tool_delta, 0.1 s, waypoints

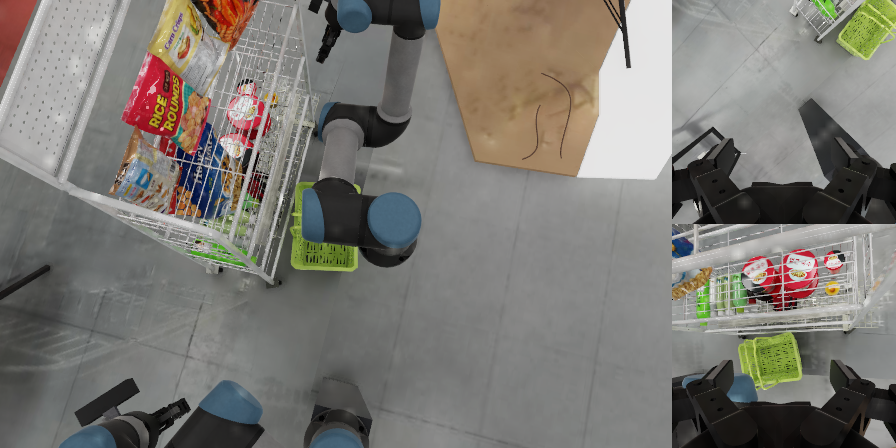R -31 1288 757, -34 91 -22, 24 31 92, 85. L -318 1001 -152, 0 100 0, 84 0 54, 85. Camera 1297, 0 98 21, 100 0 0

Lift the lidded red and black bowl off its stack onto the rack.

R478518542500500500500 L500500500
